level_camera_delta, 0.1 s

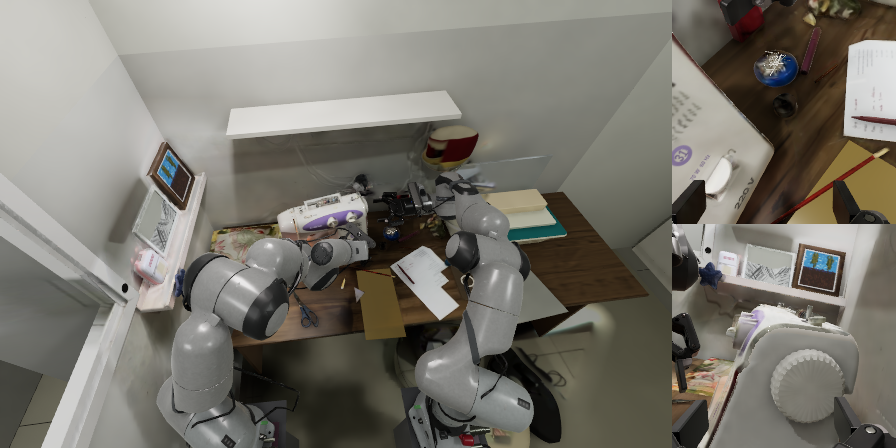R 135 936 834, -99 1 -13, -13 -20 97, 88. L 72 998 680, 39 75 53, 69 15 -71, 88. Camera 1159, -2 77 63, 100 3 0

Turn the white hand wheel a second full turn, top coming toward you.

R499494490501502501500 L500500500500500500499
